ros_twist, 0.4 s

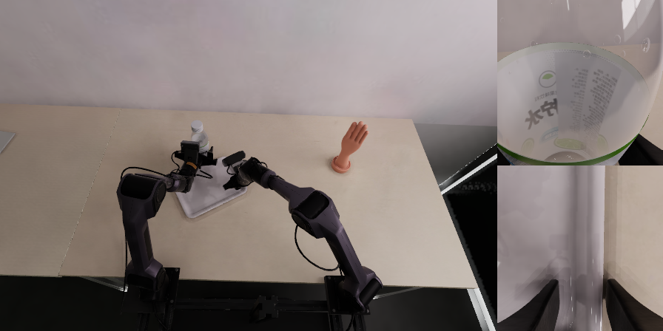R 388 64 16, 27 17 -95, 55 -84 1, 37. L 498 228 78, 93 -15 -34, -16 -99 0, 75. Camera -113 28 951, 53 1 -85, 6 -100 3

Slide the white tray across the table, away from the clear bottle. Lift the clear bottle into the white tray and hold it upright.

right_twist: {linear: {x: 0.001, y: 0.002, z: -0.001}, angular: {x: 0.00, y: 0.00, z: 0.00}}
right_gripper: {position: 0.019}
left_twist: {linear: {x: 0.000, y: 0.002, z: -0.001}, angular: {x: 0.00, y: 0.00, z: 0.01}}
left_gripper: {position: 0.057}
